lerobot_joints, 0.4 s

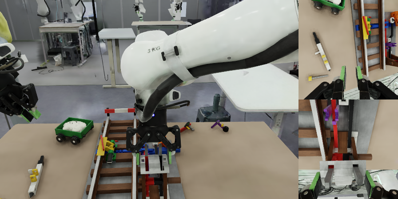R joints 37 4 4 -113 8 105 36, 364 -40 139, -25 -2 -97, 6 -100 0, 76. L joints -39 -36 33 -140 -4 125 -5, 450 316 239, 20 -40 -89, -1 -91 41, 20. Camera -108 -34 557, 90 1 -43, 1 -100 -1
{"right_j1.pos": 36.7, "right_j2.pos": 3.9, "right_j3.pos": 4.2, "right_j4.pos": -113.0, "right_j5.pos": 8.4, "right_j6.pos": 105.0, "right_j7.pos": 36.2, "right_grip.pos": 93, "left_j1.pos": -38.5, "left_j2.pos": -36.0, "left_j3.pos": 32.9, "left_j4.pos": -139.7, "left_j5.pos": -4.1, "left_j6.pos": 124.8, "left_j7.pos": -5.2, "left_grip.pos": 24}

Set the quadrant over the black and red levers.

{"right_j1.pos": 36.8, "right_j2.pos": 3.9, "right_j3.pos": 4.4, "right_j4.pos": -114.5, "right_j5.pos": 8.6, "right_j6.pos": 106.4, "right_j7.pos": 36.2, "right_grip.pos": 43, "left_j1.pos": -38.5, "left_j2.pos": -36.0, "left_j3.pos": 32.9, "left_j4.pos": -139.7, "left_j5.pos": -4.1, "left_j6.pos": 124.8, "left_j7.pos": -5.2, "left_grip.pos": 24}
